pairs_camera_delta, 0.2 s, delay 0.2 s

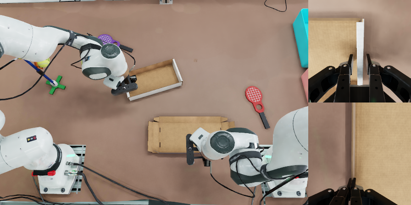R 231 237 964, 4 33 94, 1 -94 33, 4. L -150 -81 1109, 5 33 94, -95 29 -6, 28. Camera 1036, -4 -33 -94

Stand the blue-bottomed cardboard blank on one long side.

R: rotation rx=+0.0 ry=+0.0 rz=+0.1 grip=-4 | L: position x=-2 y=+0 z=-1 rotation rx=+0.4 ry=+0.0 rz=+0.0 grip=+1
